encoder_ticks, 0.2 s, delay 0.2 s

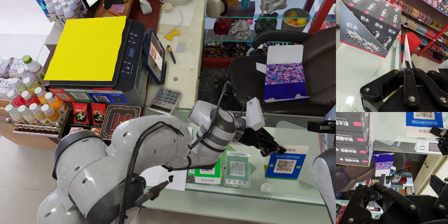R joints -4 -63 -6 -161 -3 127 -8, 349 -362 385, 49 -2 -87, 2 100 -2, 89. L joints -28 14 -20 -124 -93 134 -77, 331 -270 226, -23 -88 -42, -90 3 43, 3. Camera 4 8 1104, 47 12 -87, 6 -99 -11
1999,1326,1980,215,2012,3494,1962,89,1729,2209,1816,637,991,3571,1174,3

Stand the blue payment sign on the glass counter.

1999,1326,1980,215,2012,3494,1962,89,1658,2407,1798,770,960,3644,1276,0
